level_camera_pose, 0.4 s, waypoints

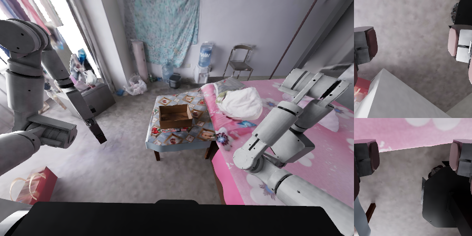R 451 621 279, -1 100 -2, -3 -2 -100, 101. L -429 509 384, 1 100 -9, 73 -7 -68, 102. Base. Camera 894, 0 70 71, 100 0 0
R613655320499600498497498400101 L393627346501600491573493432102 B500500500

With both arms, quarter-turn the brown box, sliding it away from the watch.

B520500504
